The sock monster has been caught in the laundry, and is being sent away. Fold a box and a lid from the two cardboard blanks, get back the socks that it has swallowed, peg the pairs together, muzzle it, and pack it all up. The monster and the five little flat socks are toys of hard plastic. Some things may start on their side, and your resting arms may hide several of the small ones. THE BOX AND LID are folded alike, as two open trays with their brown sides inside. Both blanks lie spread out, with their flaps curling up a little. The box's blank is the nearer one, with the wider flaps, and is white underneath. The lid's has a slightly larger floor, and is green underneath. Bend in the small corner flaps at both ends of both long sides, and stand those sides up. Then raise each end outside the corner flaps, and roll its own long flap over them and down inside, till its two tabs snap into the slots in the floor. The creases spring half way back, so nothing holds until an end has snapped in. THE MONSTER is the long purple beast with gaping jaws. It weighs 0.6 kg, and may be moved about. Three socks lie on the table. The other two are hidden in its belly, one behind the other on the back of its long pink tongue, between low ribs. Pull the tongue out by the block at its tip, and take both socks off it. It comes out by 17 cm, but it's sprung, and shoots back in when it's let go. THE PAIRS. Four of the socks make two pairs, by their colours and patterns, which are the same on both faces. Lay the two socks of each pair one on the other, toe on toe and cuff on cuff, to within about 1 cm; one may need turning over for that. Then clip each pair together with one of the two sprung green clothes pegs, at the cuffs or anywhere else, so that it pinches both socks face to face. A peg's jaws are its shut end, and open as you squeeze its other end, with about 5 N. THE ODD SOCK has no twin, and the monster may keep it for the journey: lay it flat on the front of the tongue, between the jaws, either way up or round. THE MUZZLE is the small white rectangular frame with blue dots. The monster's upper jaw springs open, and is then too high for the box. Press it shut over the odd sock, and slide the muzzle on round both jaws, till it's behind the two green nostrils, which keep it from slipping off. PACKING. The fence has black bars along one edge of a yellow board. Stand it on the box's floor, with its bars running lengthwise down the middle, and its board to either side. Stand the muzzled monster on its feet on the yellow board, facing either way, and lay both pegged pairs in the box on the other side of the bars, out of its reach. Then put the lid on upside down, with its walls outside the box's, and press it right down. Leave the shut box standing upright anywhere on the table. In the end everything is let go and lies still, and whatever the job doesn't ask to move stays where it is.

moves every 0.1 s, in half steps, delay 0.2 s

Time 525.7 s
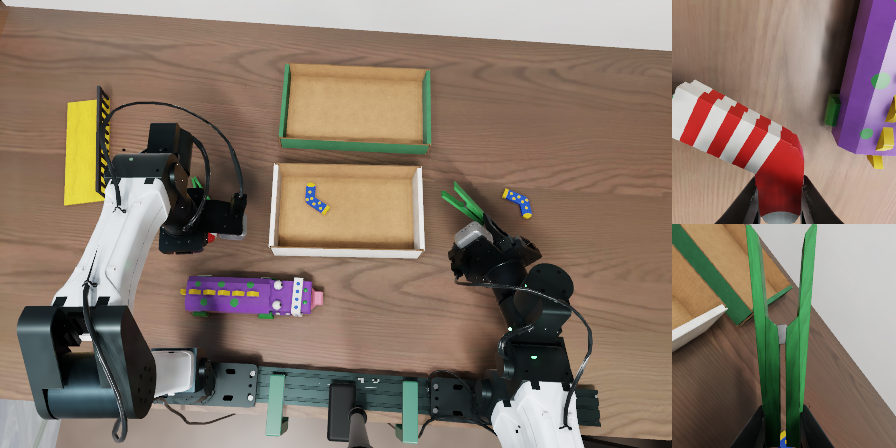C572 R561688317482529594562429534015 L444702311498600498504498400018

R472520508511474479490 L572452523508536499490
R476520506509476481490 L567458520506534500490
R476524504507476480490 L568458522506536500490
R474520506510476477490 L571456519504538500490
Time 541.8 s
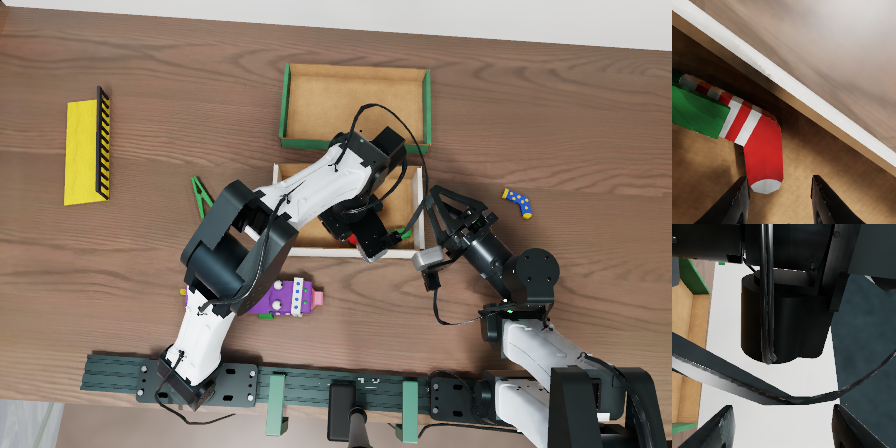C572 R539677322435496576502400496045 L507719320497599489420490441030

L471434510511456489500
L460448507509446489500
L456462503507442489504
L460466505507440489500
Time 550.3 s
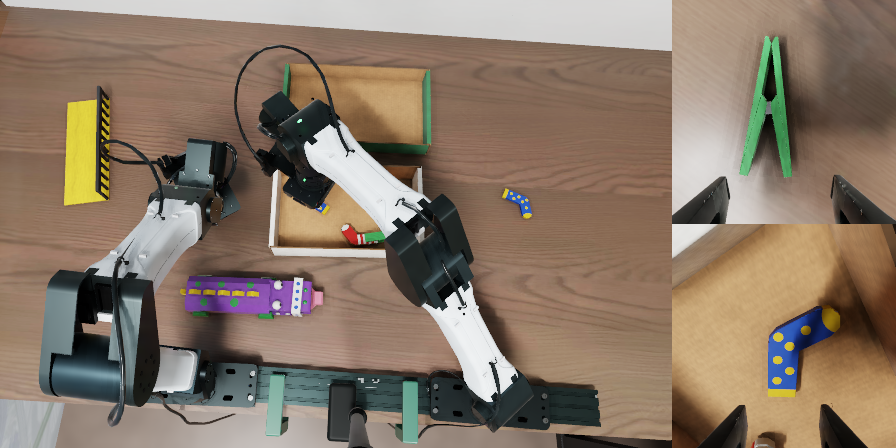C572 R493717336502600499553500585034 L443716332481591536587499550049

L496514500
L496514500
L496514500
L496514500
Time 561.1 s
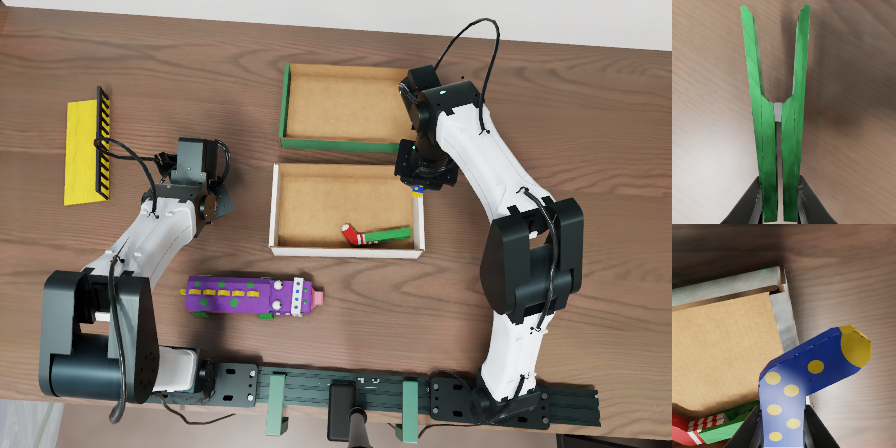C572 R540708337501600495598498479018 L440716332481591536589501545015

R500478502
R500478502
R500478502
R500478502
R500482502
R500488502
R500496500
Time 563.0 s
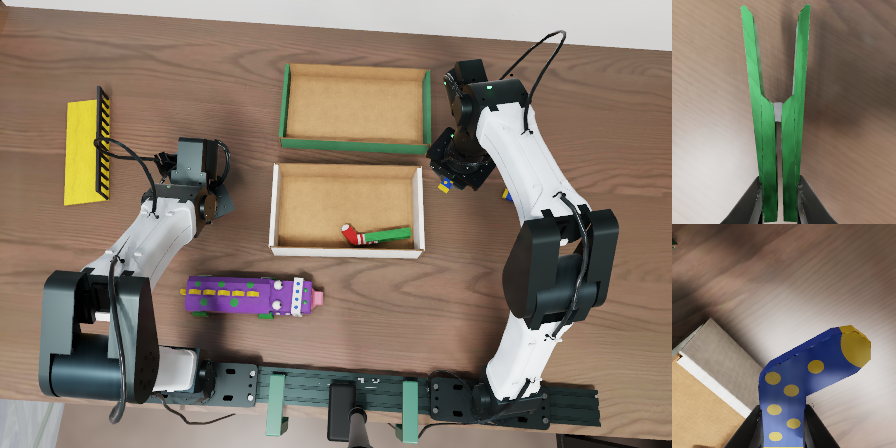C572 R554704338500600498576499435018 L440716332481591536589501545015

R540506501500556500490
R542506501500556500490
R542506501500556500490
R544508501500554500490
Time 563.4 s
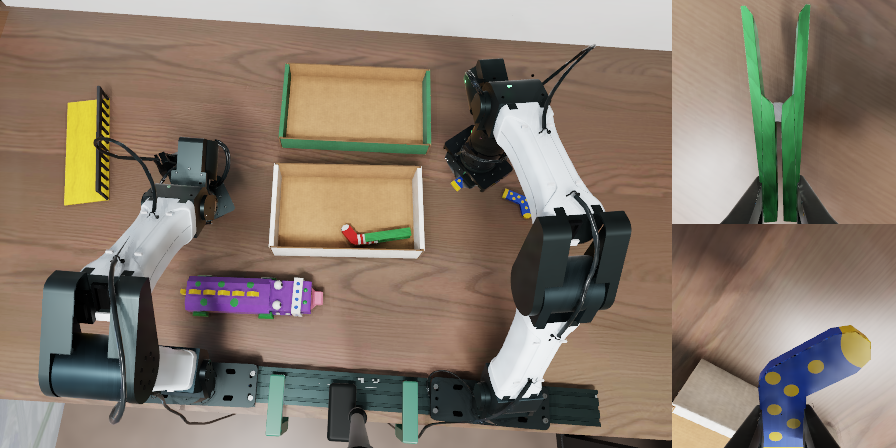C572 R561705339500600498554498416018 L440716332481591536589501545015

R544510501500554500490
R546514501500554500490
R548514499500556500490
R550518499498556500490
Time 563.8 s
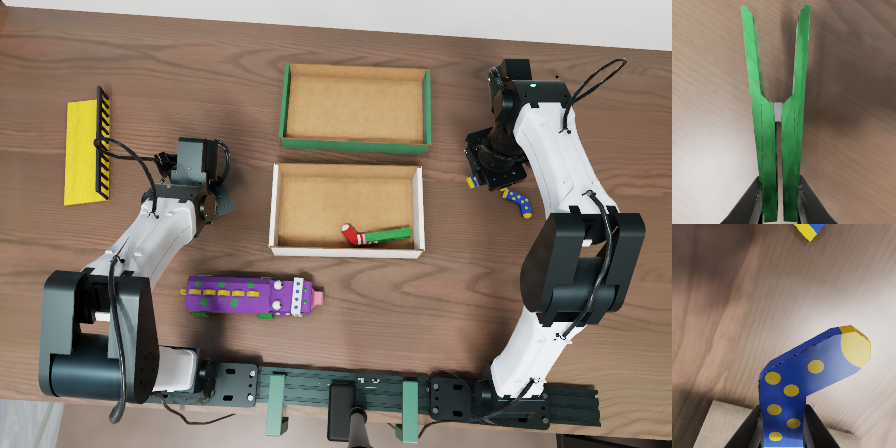C572 R568705339499600498529499404018 L440716332481591536589501545015

R550518499498556500490
R550522501498554500490
R552526501496554500490
R552530501494554500490
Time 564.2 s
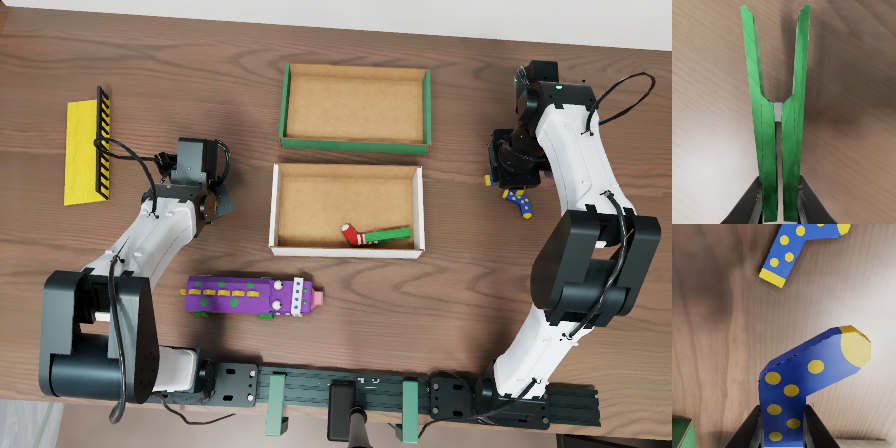C572 R577706340499600500500500400018 L440716332481591536589501545015

R550534503494552500490
R536536506494538500490
R520544507494524500490
R511548507496514500490
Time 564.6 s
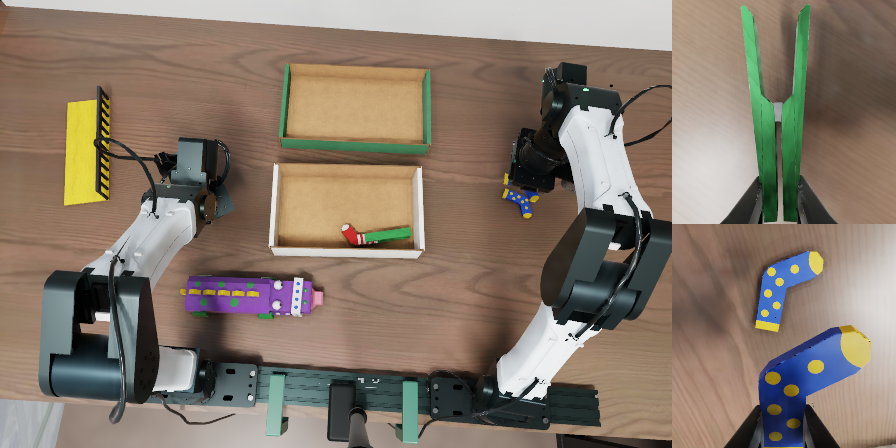C572 R585706339499600500474500404018 L440716332481591536589501545015

R508552503494510500490
R506556494490508503490
R505558490488506503490
R503558490488504503490
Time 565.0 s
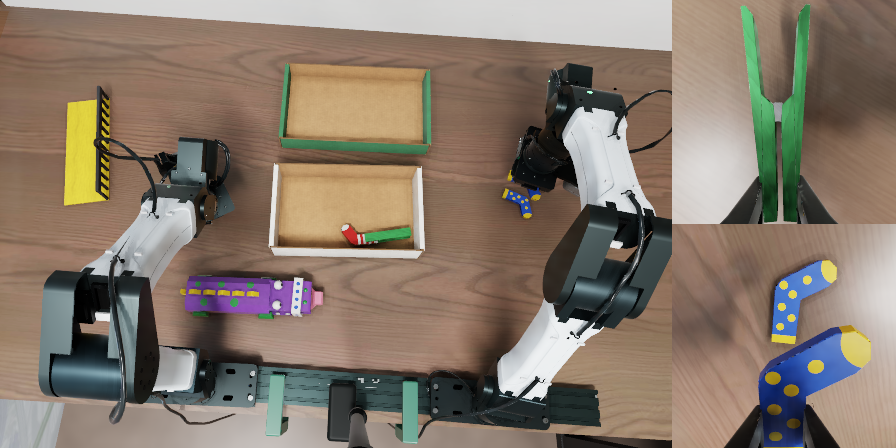C572 R587708341500600503466503406018 L440716332481591536589501545015

R503556490488504503490
R503556490488504503490
R503550492488504501490
R501546490488502501490
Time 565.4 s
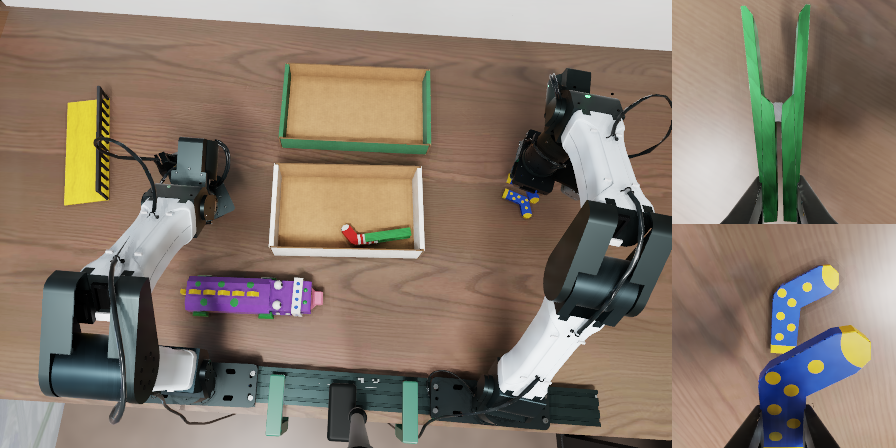C572 R588711341499600503464503407018 L440716332481591536589501545015

R501542490490500501490
R501538490490500501490
R501538490490500501490
R501536492490500501490
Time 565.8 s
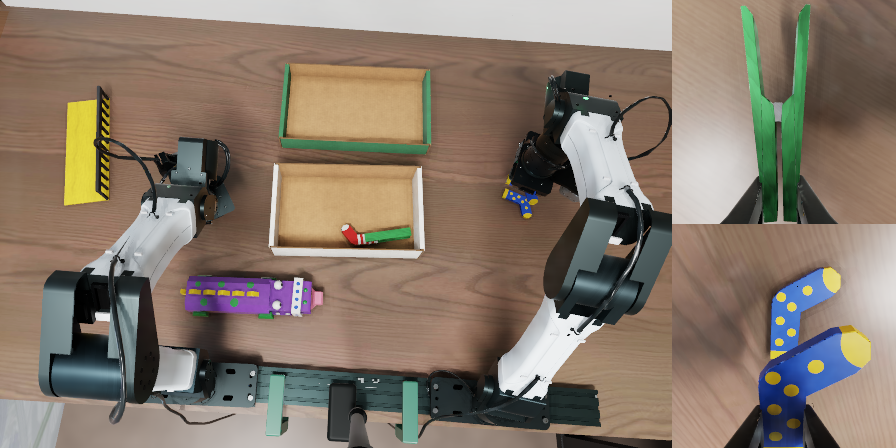C572 R588713341499600503462502407018 L440716332481591536589501545015

R501536492490500501490
R501536492490500501490
R501536492490500501490
R501536492490500501490
R501530492492500501490
R502518494
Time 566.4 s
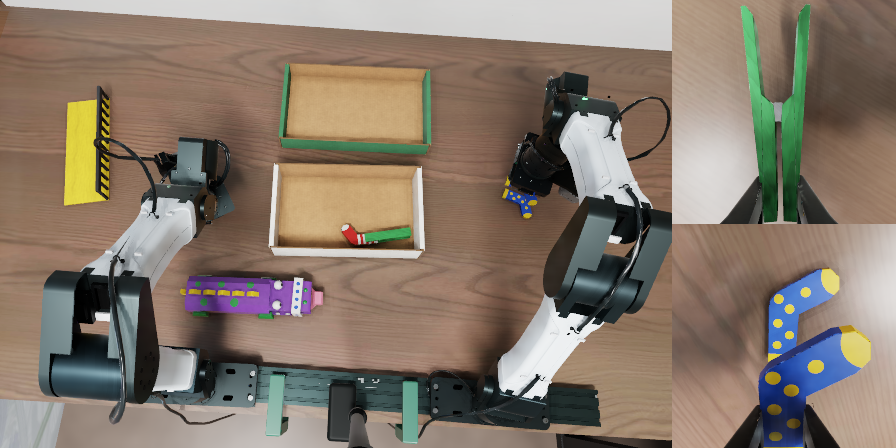C572 R588714341499600501462501407018 L440716332481591536589501545015

R502506496
R502504500
R502504500
R502502498
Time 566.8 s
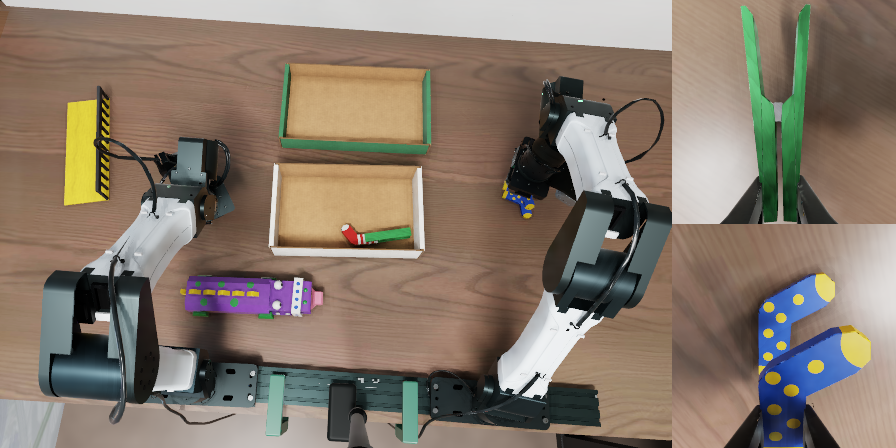C572 R588717340498600499462498407018 L440716332481591536589501545015

R502502498
R502504498
R502504498
R502502500
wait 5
R514514499498504500490
R522524501498506500490
R524526500500508500490
R516524499
R506520498
R504522496
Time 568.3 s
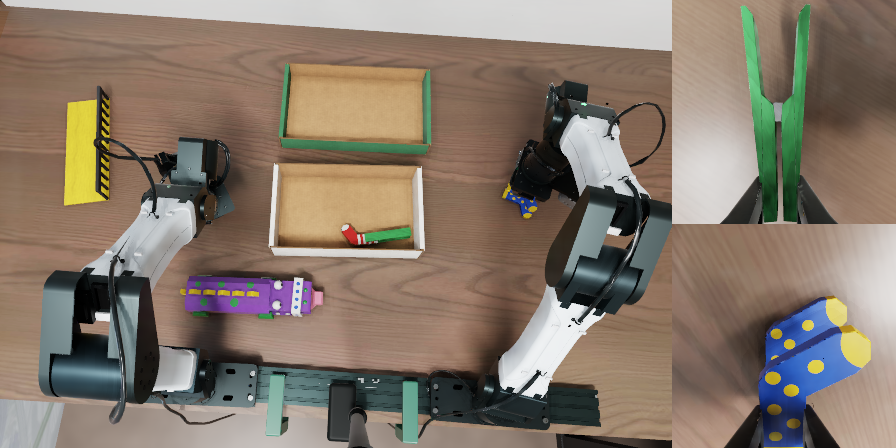C572 R591720341498600499460498409018 L440716332481591536589501545015

R504522494498502500490
R502518494
R502518496
R500518496
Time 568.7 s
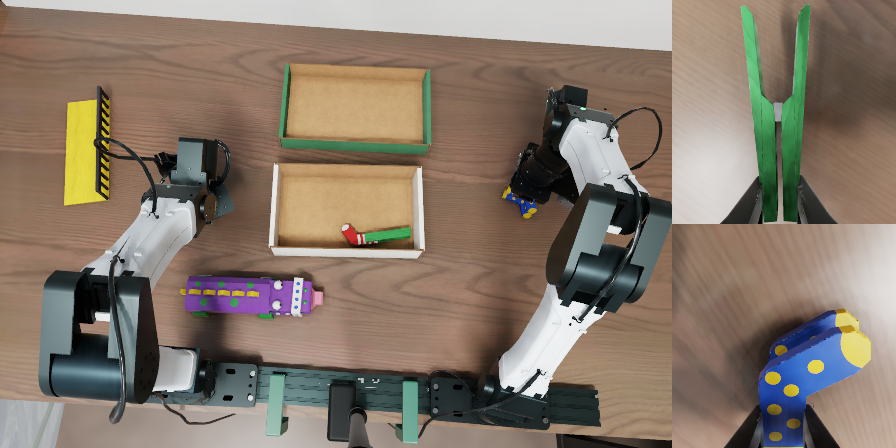C572 R592723341499600499459499409018 L440716332481591536589501545015

R500516496
R500512494
R500506496
R500504496
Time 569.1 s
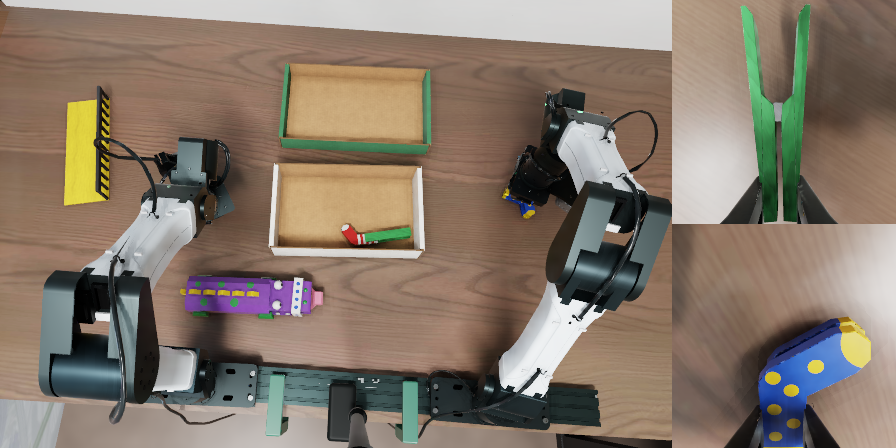C572 R592725341498600499459498409018 L440716332481591536589501545015

R500504496
R500504496
R500504496
R500504498
R500504498
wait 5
R500500498500500500514
R500500500500500500514
R500498500500500500511
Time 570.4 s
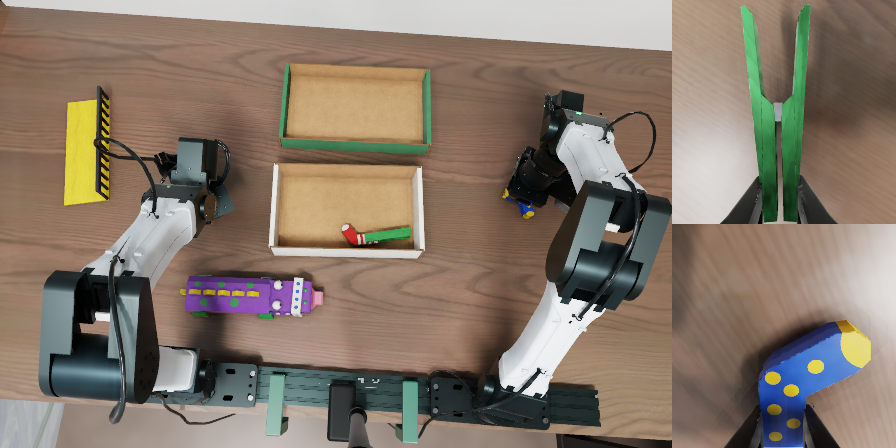C572 R592726340498600498458498409019 L440716332481591536589501545015

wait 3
R500504500
R500510500
R500514500
R500512498
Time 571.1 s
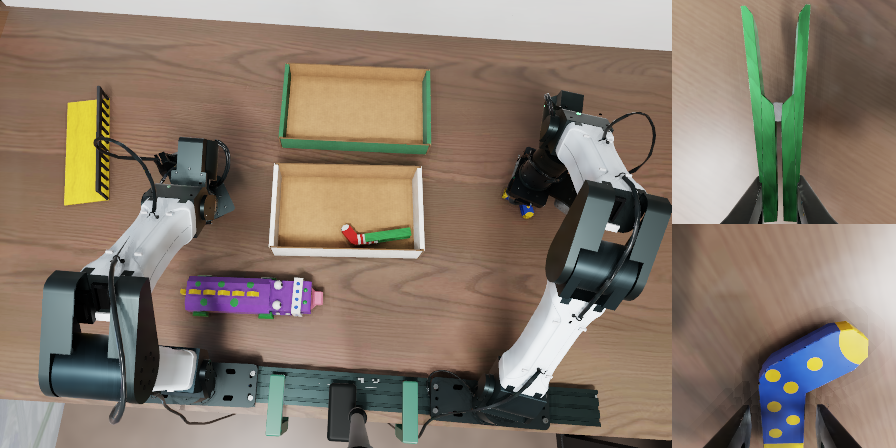C572 R592726340498600499458498409030 L440716332481591536589501545015

R500508498
hold
hold
hold
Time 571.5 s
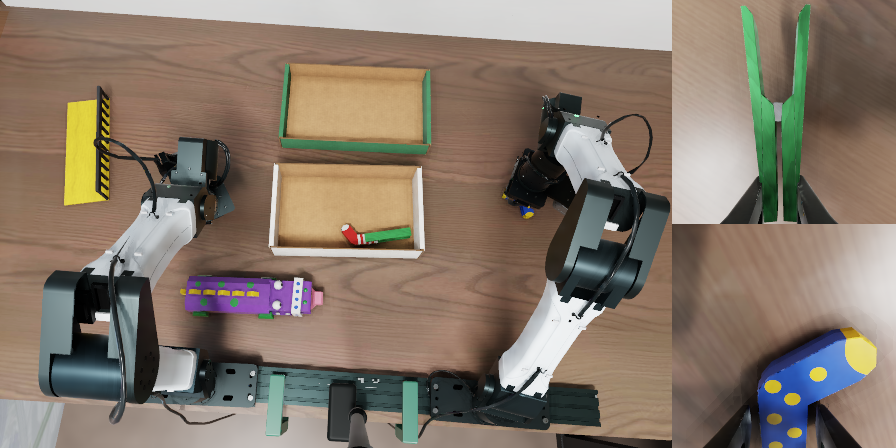C572 R592728340498600499458498409030 L440716332481591536589501545015

R500504498
R500506498
R500506498
R500506498
R500506498
R500506498
R500506498
R500506498
R500506498
R500506498
R500506498498500500469 L500470500504500494490
R500506498498500500469 L500440500507500487490
R500506496498500500483 L503412508513502483490
R500504496498500500483 L505424516513502485490
R500506496498500500483 L526438506513504481490
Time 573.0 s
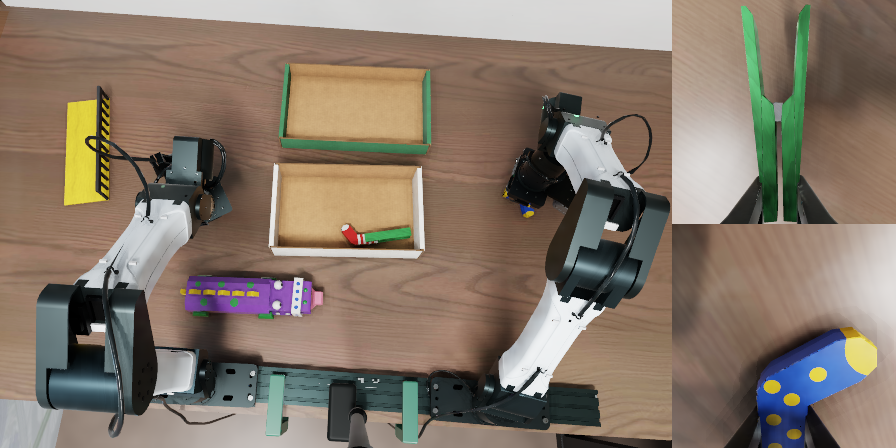C572 R592728341499600499458499409018 L440711330483592535589499546015

R500506496 L546446495512504475490
R500506496 L555440490514502471490
R500506494 L574446491518502467490
R500506494 L589462486518502465490
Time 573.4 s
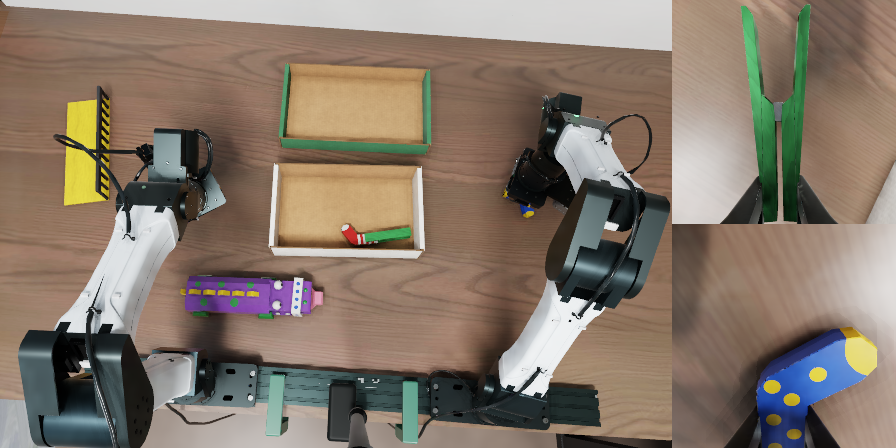C572 R592728341499600499458499409018 L443701330491590542589488545015

R500504496 L597478479514500465490
R500504496 L571498477506498472490
R500496496 L568514473502496474490
R500490496 L574518471504496474490
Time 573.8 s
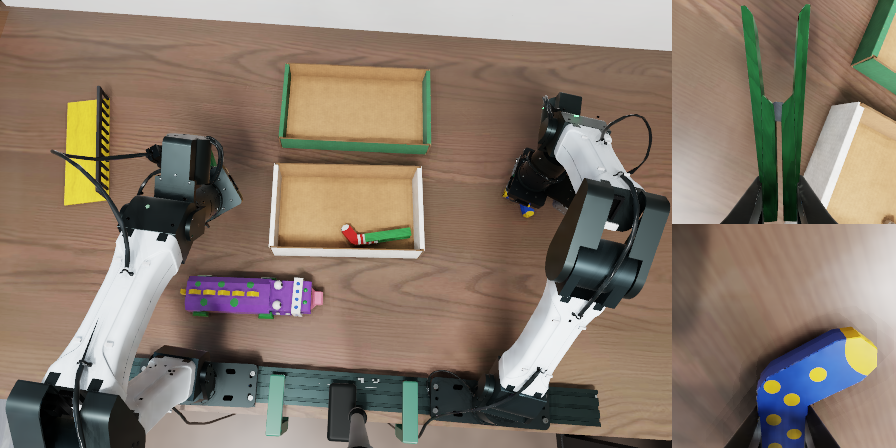C572 R592728341499600499458499409018 L455692329505585552587471540015

R500482496 L588516466506498470490
R500480498 L564514472502496476490
R492464501 L562516472502494476490
R484448507502498500490 L570518471504496474490
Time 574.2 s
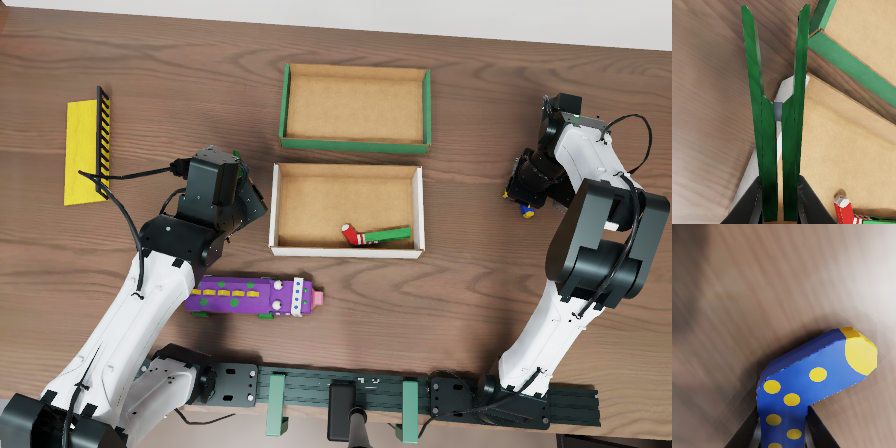C572 R592728340498600498458498409018 L467692326516580557583458536015

R477434516506496500490 L580518467506496474490
R484432529512496499490 L554520472501492480490
R462428535516492499490 L550520473501490482490
R442424534516490501490 L558518474505490480490
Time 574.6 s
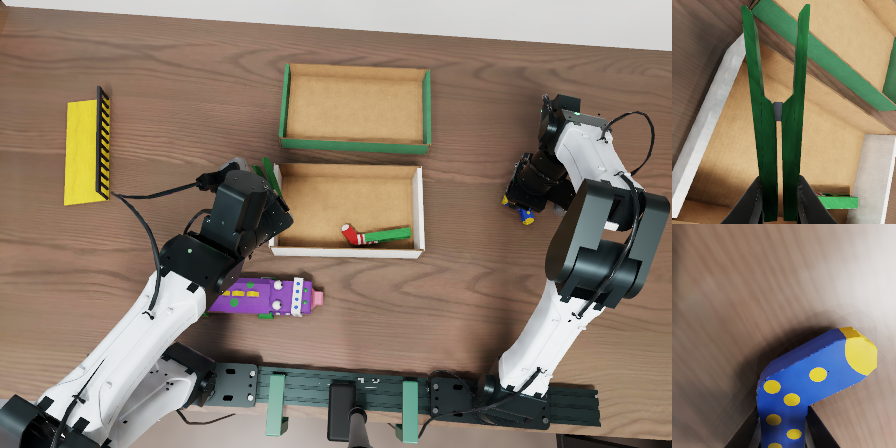C572 R590727337497600492458491410018 L480691323528574561577445531015

R422418533518488503490 L572518469507492478490
R438422536520490505490 L545520477501490484490
R438420534518492507490 L543524477501490484490
R432420531516492507490 L553526478503490482490
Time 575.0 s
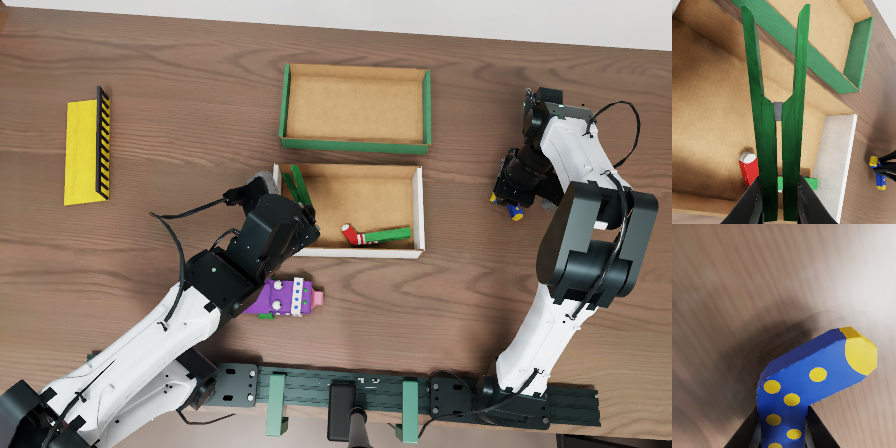C572 R582723337497600491463490408018 L492690319538566565570434527015

R420418531518490507490 L568530471505494480490
R432424531518492507490 L543534477499492488490
R432422529519492509490 L539534477499490490490
R428420527519492509490 L551528479503490486490
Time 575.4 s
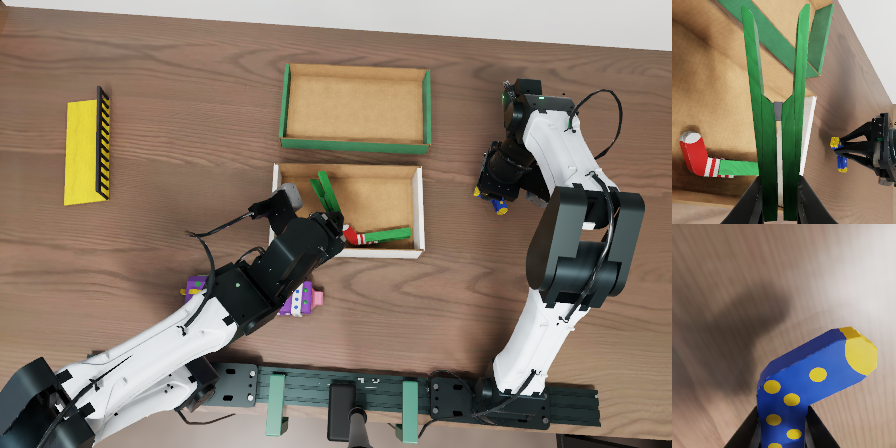C572 R573719338495599491467490406018 L504689316546556569561424522015

R416416528519490509490 L564528474507492482490
R430420527519490509490 L539534479501492490490
R430420527519492511490 L535536480501492492490
R427420523517492511490 L547530479505492486490
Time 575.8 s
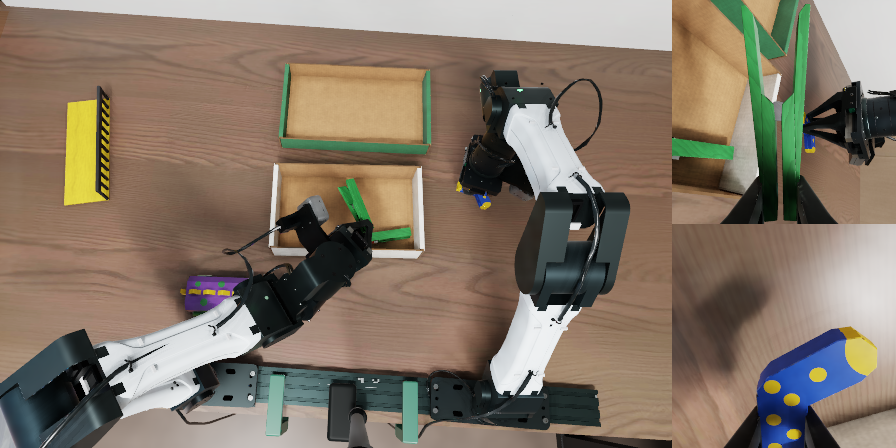C572 R563714339493599491472490405018 L516689312552546572551416518015

R415416524517490511490 L564530474507494484490
R427426521517490511490 L539536479503494492490
R427430519515492511490 L541530481503492492490
R425432515513492511490 L553516482507492485490
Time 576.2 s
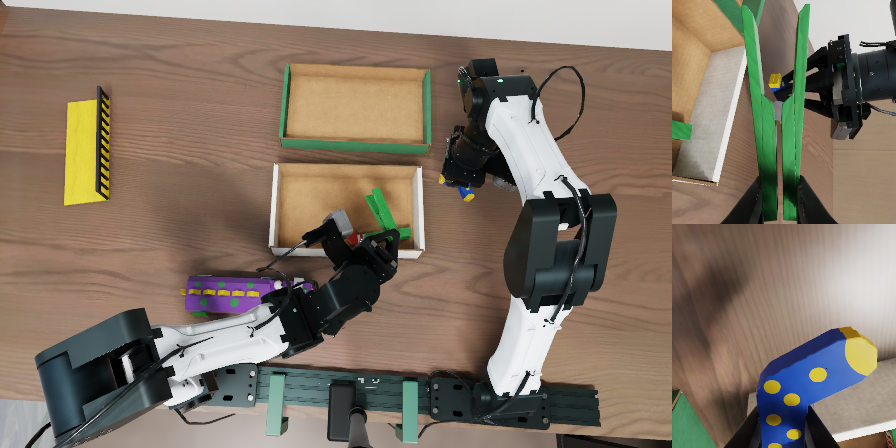C572 R554709341491599493477491403018 L527690309557537574541410513015

R413428518513490511490 L571518477509494481490
R427442513511490511490 L553512484507494487490
R425450511507490512490 L546510495507494487490
R418454509505490512490 L548504501509496483490
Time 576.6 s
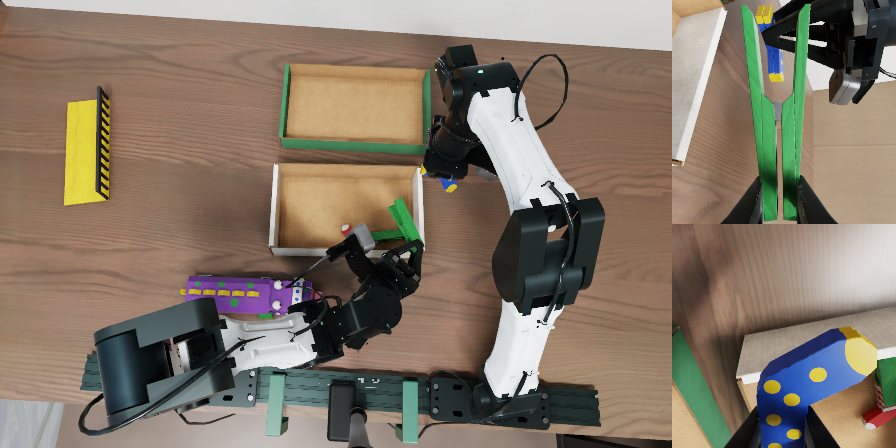C572 R544702343489599496482494402018 L537692305560527575532406509015

R409450512505488512490 L558508500511498483490
R406448508507488512490 L534516506508498493490
R416452508507490512490 L511516513
R428456507505492512490 L497510518
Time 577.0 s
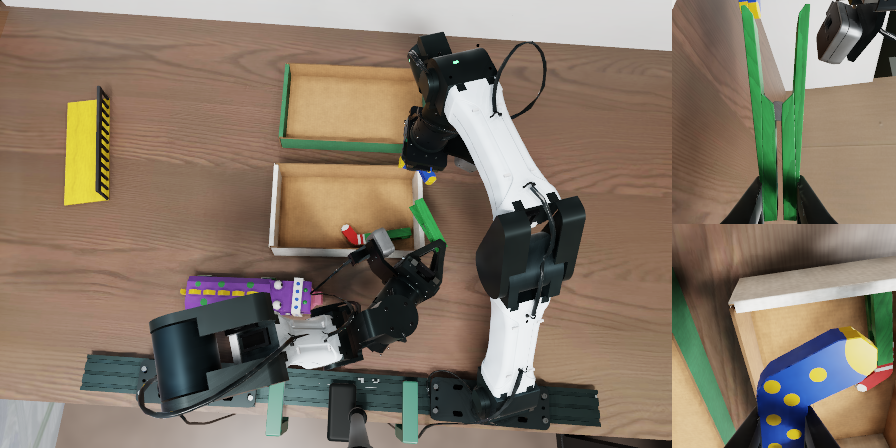C572 R533697344487599495487494401018 L546690306561516577520402505015

R438462506505494512490 L497508518
R446466504505494510490 L495508518
R456470501503494510490 L499510512
R466474500503496508490 L499510514
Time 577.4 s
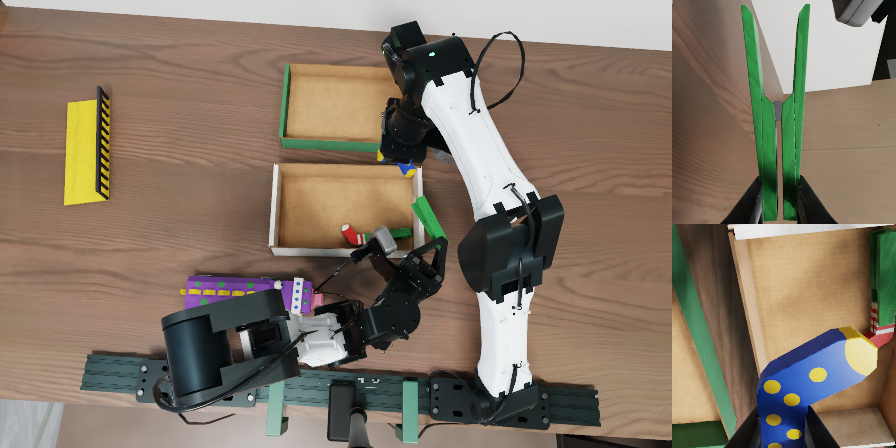C572 R525693345484599496491494401018 L546691307560515579520402504015

R476478500505498508490 L497510516
R480480497504498506490 L495510518
R480478495502496506490 L497510514
R480478495502496506490 L497510514500506504490
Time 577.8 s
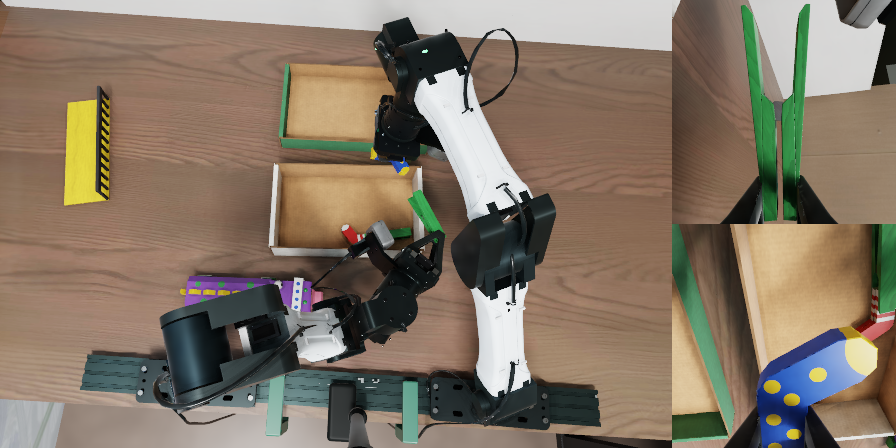C572 R522692345483598495492494401018 L545691310559515579519402504015

R480478497504496506490 L495508512
R480480497504496506490 L497508508
R480480497504496506490 L500508502
R480480497504496506490 L500508498
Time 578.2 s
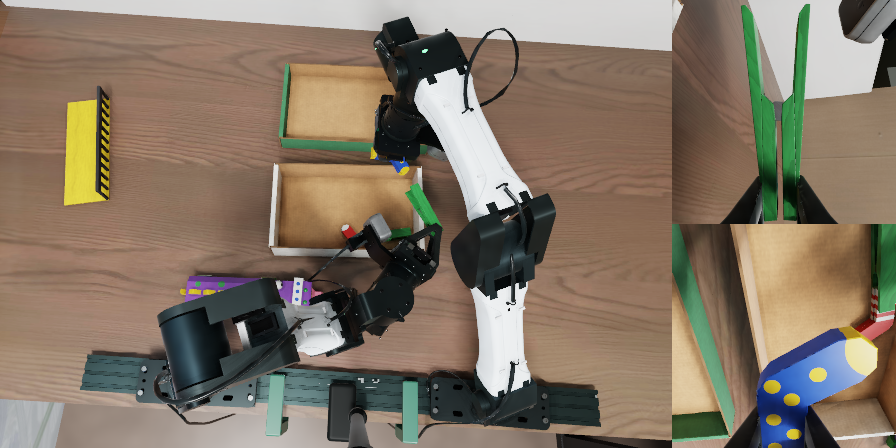C572 R522692345483598495492494401018 L544691313559515579520402504015

R480480495504496506490 L498508498
R482480499504498506490 L498508500
R486480499504498506490 L498508500
R488480499504498506490 L498508500
